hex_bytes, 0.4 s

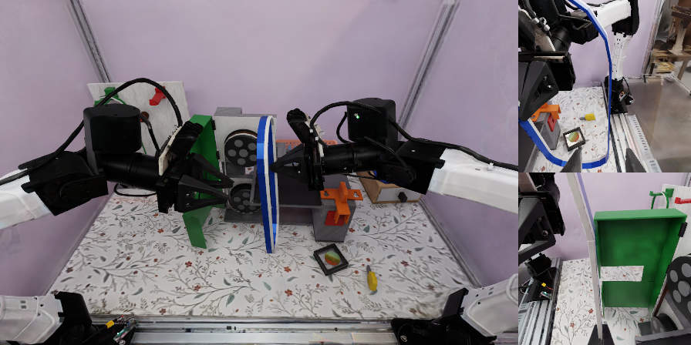R 31 311 390, -96 24 13, 14 2 99, 2. L -62 285 297, 97 17 -15, -15 -1 -99, 35. Camera 647, -1 64 77, 100 1 0

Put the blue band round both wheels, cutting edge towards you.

80C8037FC80F8037F5FFF8058017D58087FD7EC9F8
